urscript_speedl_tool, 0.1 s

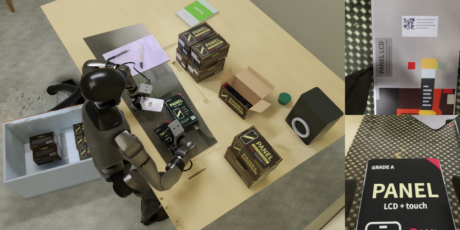R -14 1202 639, -58 42 69, 77 1 64, 82. L -138 1225 808, 35 94 -5, -15 0 -99, 72. Camera 1239, 1 86 51, 100 -1 0

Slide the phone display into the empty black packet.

speedl(in_tool([0.000, 0.000, 0.000, 0.00, 0.00, 0.00]), a=5) # right
rq_move(0) # right
speedl(in_tool([0.000, 0.006, -0.043, -0.03, 0.06, 0.18]), a=5) # left
rq_move(158) # left
